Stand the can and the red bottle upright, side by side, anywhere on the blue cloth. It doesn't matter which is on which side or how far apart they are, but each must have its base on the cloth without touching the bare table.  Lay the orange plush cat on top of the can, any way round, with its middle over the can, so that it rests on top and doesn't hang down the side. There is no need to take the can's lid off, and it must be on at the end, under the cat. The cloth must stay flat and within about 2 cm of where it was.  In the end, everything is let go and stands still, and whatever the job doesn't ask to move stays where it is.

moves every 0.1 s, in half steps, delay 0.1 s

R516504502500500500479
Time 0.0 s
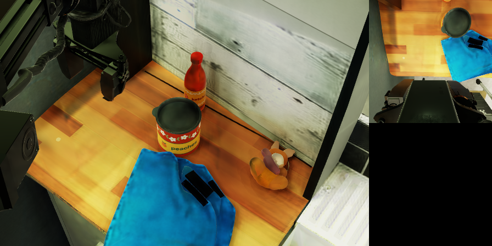C553 R477618347499600490418505558049

R536510502500502500479
R567528508502502498488
R600542512504506498500
R618560510503510496500
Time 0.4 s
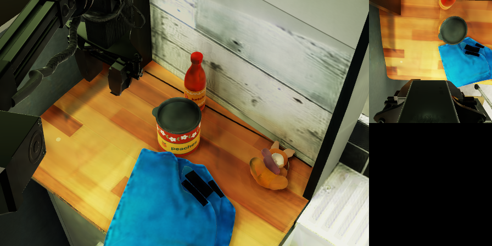C553 R485620349500600495416503555029

R624570507503512496500
R601572502500510498500
R581570500498508498500
R548560496496506500500
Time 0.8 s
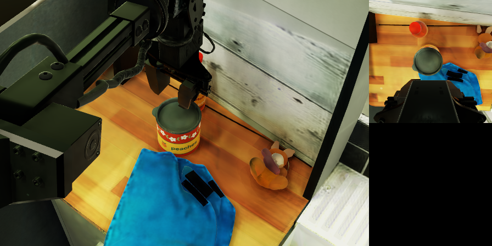C553 R503631352503600500418503558029

R526552495496504500500
R513532494
R507520493
R505514491494502503500
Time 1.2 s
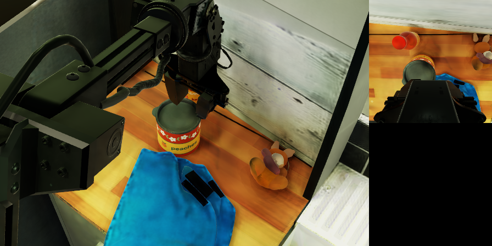C553 R506635353504600501419503559029

R507514493
R505514493
R505514491
R503508494
R504504498
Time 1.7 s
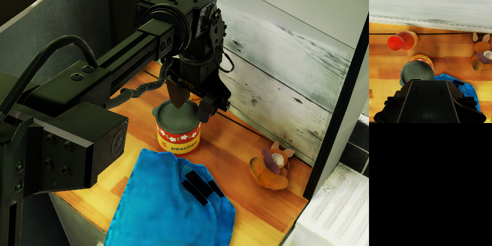C553 R506637353504600500419503559029

hold
hold
hold
hold
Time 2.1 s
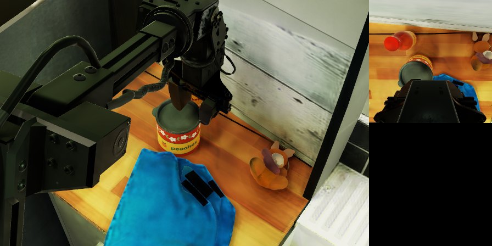C553 R507637352503600499420503559029

R500520498
R500540498
R498542496500500500492
R497540494498500500492
R500520498498500500474
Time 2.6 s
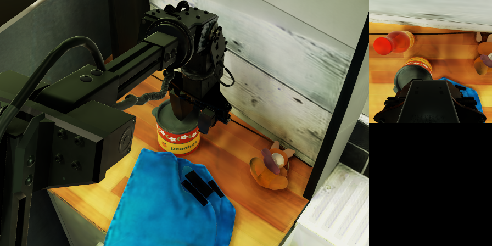C553 R507644352504600499419503559022

R498508498498500500478
R500502500500500500491
R500502498500500500492
R498502500500500500492
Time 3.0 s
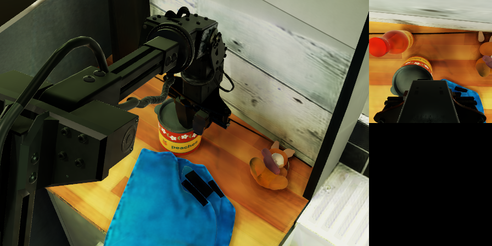C553 R507644352503600499419504559009

hold
R498484500
R500464500
R500456502
R500454502
R503460508506500497492
R505468507508500497492
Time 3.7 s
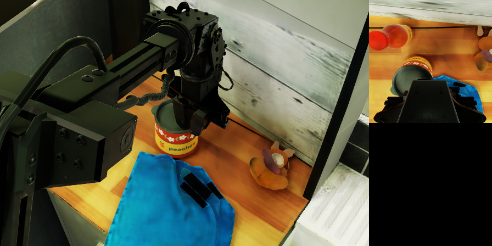C553 R506642351502600495419504559009

R503478506
R503478506
R502478504
R500480504
R502484504
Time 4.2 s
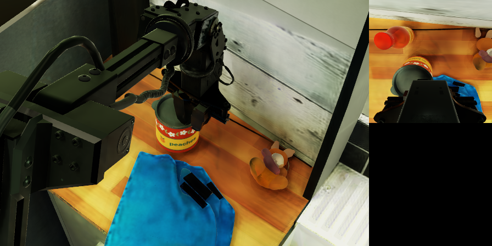C553 R506640351502600497419504559009

R502490504
R500496500
hold
hold
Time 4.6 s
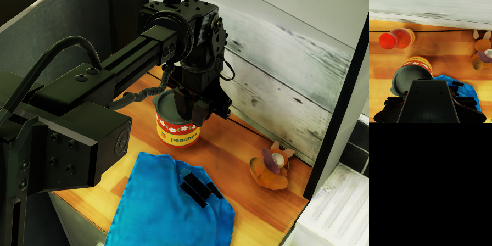C553 R506639352503600498419504559009

hold
hold
R502492486
R504488469
R510478432
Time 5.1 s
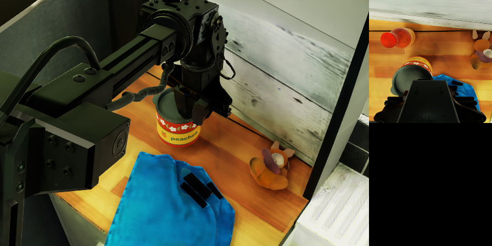C553 R506637349503600498419504558009

R514474404
R520476383
R523480374502506498492
R521502389502508498492
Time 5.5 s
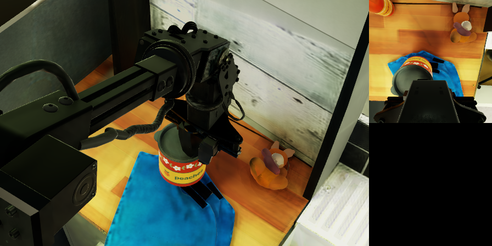C553 R508634331502600496417504556009

R521522409504508498492
R513536444
R506540469
R503534490
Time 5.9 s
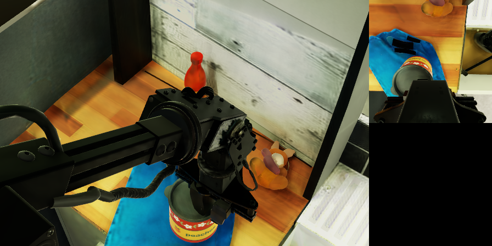C553 R512639316505600499419505558009

R497532492
R496524497497500504518
R495520495495500505518
R495516495497502504514
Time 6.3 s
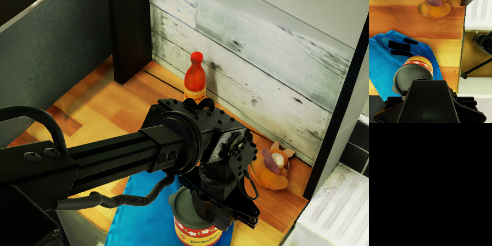C553 R512640316506600499419505558023

R496514497
R496514497
R496514497
R496510499
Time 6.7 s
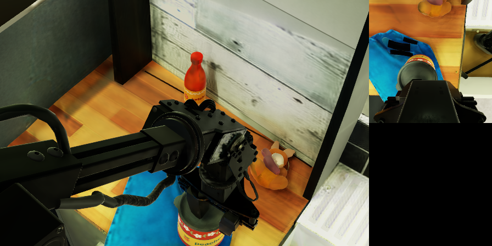C553 R512641316505600499419505559025

R498506498
hold
hold
hold
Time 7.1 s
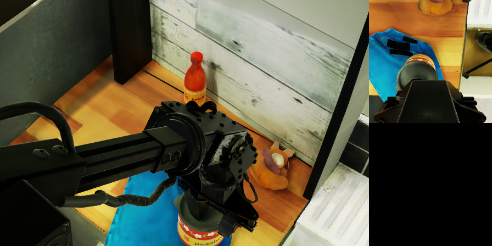C553 R512642316504600498419504559025

hold
R500484498
R500464500
R508450513500500496500
R520438528501498494500
R543446569501496488500
R558464596496494484500
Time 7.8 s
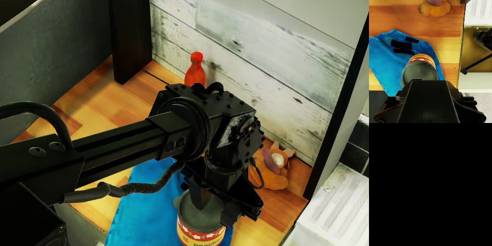C553 R516633320505600497420506560025

R560498608492490487520
R555528606487490490520
R542552577489492491512
R526566549493494495500
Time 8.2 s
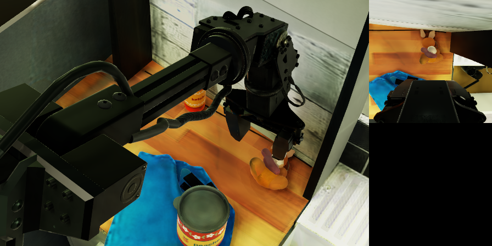C553 R528634339514599493419516556044

R513558523494496499500
R507538511
R505516505
R503502506
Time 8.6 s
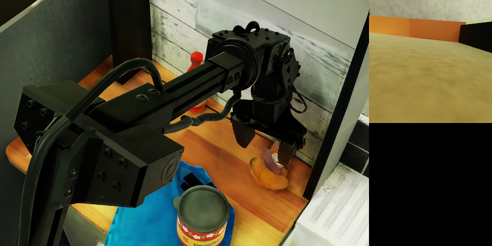C553 R529643341513599490418516555045

R501496506
R502496504
R501496506
R502496504
R500496504
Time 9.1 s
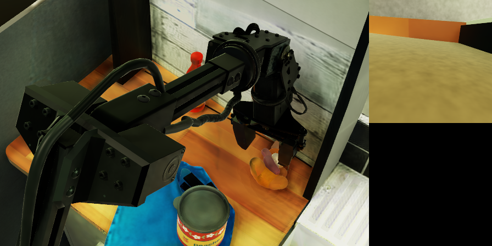C553 R529643341514599490418517555045

R500496504
R500498504
hold
hold
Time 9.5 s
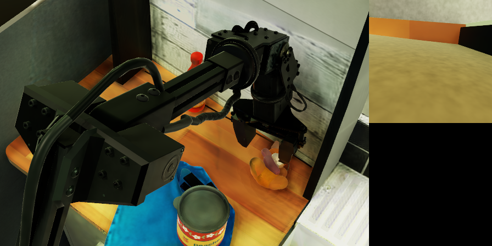C553 R529643342514598490418517555045

hold
R502518498
R505534493
R505550491
R504558487
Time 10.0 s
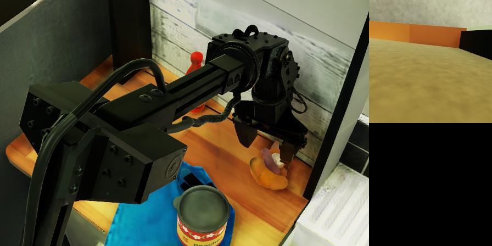C553 R530646343516598492418518554045

R504550485496502502493
R503536488496502502493
R503518492498502502469
R501508492500502500473
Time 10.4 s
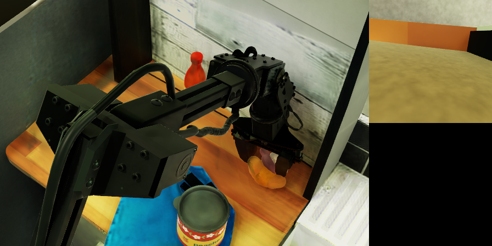C553 R530654343516598491418518554028

R501506494500502500485
R501504492498502502493
R501504492498502502493
R501504492498502502493
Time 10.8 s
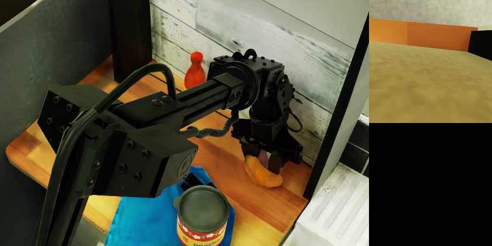C553 R531654343516598492418518554020

R499490494
R499476494
R498458498
R496442502
R499444506
R503448510505500495490
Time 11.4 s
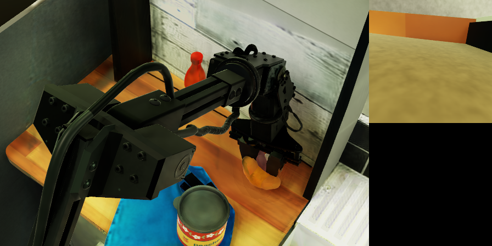C553 R529650340513598487418518554020

R503462510505498495490
R501474510506498497490
R501478508
R501480508
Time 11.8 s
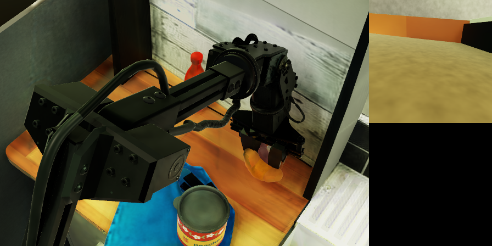C553 R529647341514598488418518555019

R501480508
R501480508
R501486506
R500490504
R498496502
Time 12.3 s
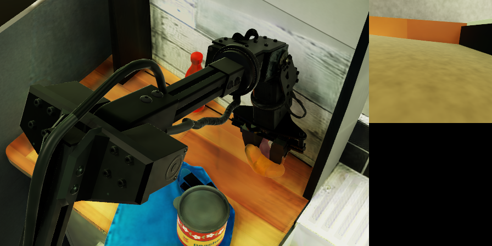C553 R530645341515598490418518555019

R500498500500500500504
hold
R500500500500500500490
R487486496
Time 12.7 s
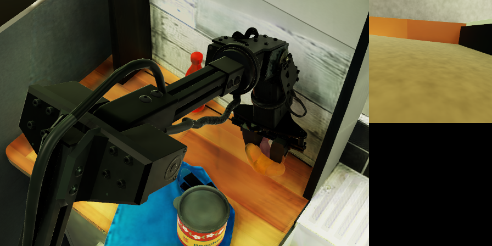C553 R530645341515598490418518555019

R477472491502500500504
R439452481504500503500
R406446471503500510490
R393444449507500511490
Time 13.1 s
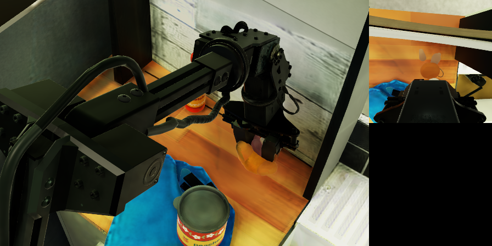C553 R521638337512599491418515555019

R398448428511498511504
R435476413511500509500
R471498415511500507500
R489524441505502505500
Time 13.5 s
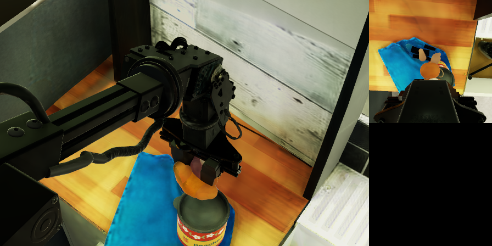C553 R506633322505600496415506552019

R504538463502508502500
R504538485502504502490
R499534490498502502504
R497522492
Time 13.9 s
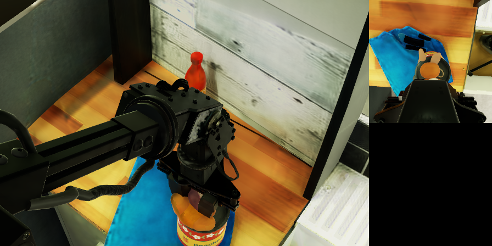C553 R507637319506600500416505554019

R497520492
R497518494
R497516492497502504500
R497516492
R497516494
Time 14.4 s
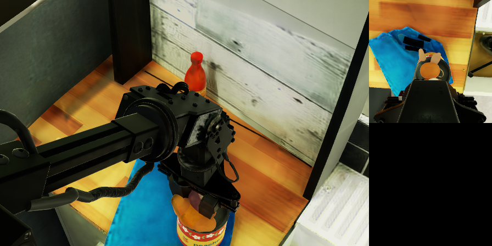C553 R507637319506600500416505554019

R497514494
R497510494
R498508496
R500506496
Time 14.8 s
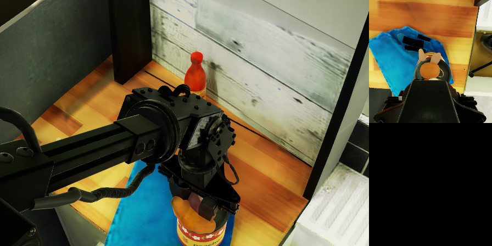C553 R507638318505600500417504555019

R500504498
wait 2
R498502498498500500518
R500500498500500500518
R500500500500500500511
R502492504
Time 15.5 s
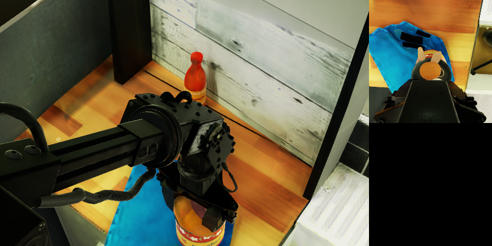C553 R506640317503600497417504555035

R503492506
R503492506
R503494506
R500478504
R500462502
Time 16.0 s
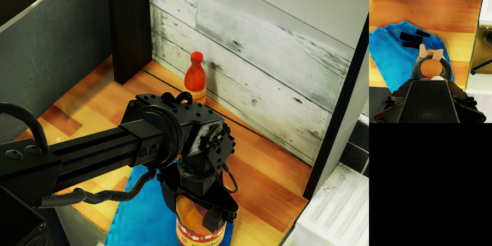C553 R506640317503600497417504555035

R500436502
R502416504
R503420524509502493500
R503436542511502491500
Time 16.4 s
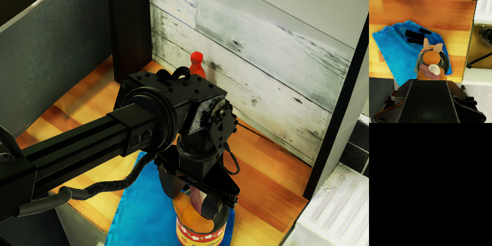C553 R506628318503600498418503556035

R496456581516504486500
R488470614522504481500
R481484637524502481500
R478502648522502481500
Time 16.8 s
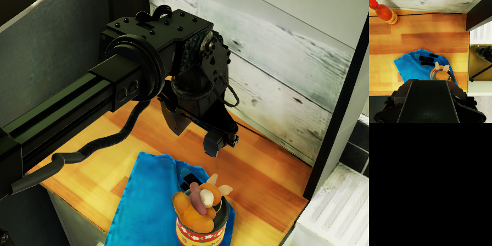C553 R507619337515598513423504564035

R477514640518502482500
R474522634516500484500
R479530611514500486500
R485536591509500491500
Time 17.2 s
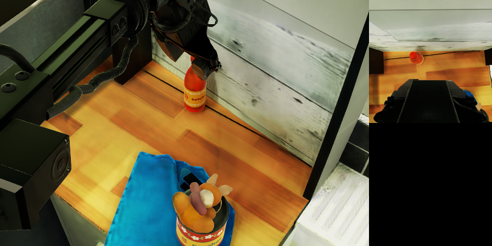C553 R505621362528592526427503568035

R493538555
R498538532500498498500
R500526514
R499512506
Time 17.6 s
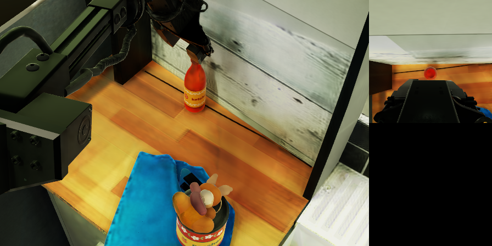C553 R505626369529592527427503568035

R499502504
R499502504
R499502504
R499502504
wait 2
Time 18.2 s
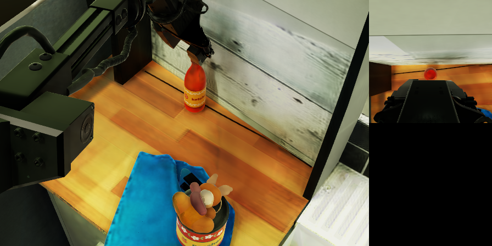C553 R505626370530592527427504568035

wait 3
R504512503
R507526505
R509538507
R513542506
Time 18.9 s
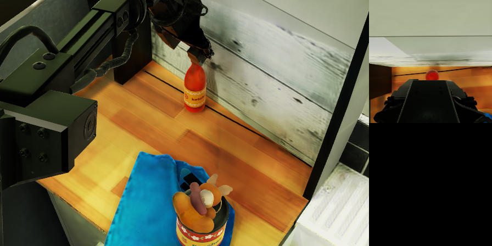C553 R505630371530591528426503567035

R513536504498500500493
R510526503498500500493
R508512501500500500467
R504504500500500500471
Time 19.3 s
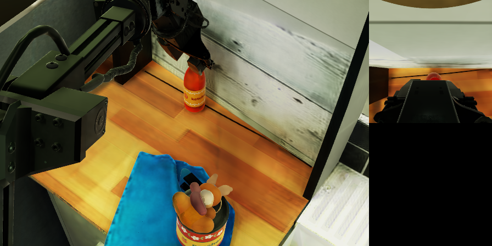C553 R505635373529591528426503567016

R506502497500502500484
R504500498500502500485
R504500498500500500486
R504500498500500500486
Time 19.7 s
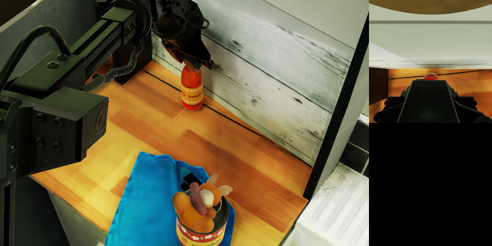C553 R505635373529591528426503567015

R504484498
R504462498
R502456500
R502454500
R502462500
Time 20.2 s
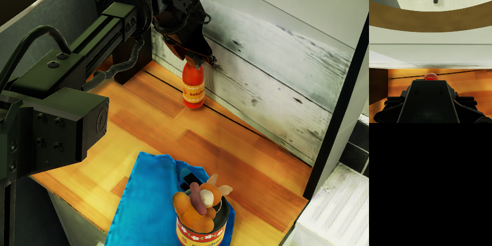C553 R506632373530592526426505567015

R502474500
R500480500
R500482498
R500484498
R500484500
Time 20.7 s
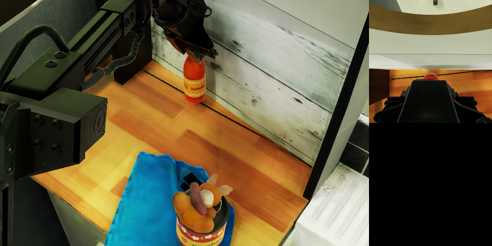C553 R506630373530591527426505567015

R500486500
R500492500
hold
hold
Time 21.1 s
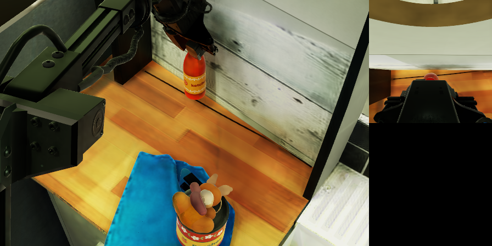C553 R506629373530591528426504567015

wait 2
R492498481
R485498460
R470494419
R458490388
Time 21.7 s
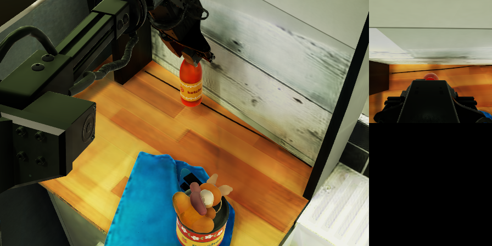C553 R503629365529592527426504567015

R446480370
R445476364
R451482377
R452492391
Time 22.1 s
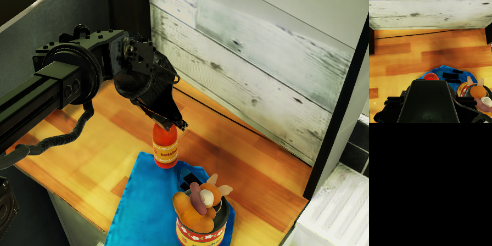C553 R494628337529592525427504569015

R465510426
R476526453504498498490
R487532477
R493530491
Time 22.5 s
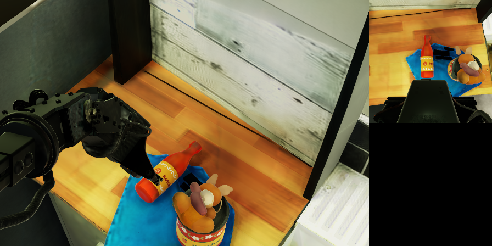C553 R490631326530591527428503569000

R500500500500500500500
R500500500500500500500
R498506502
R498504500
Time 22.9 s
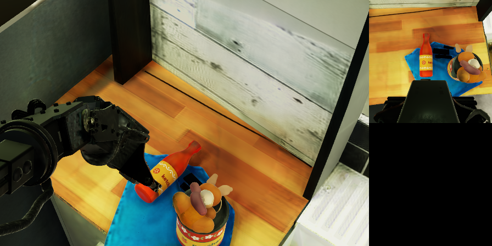C553 R490631327531591528427503569000

R498504498
R507508509496498502536
R515510522493498505536
R534516548482498516526
R550532560467498526507
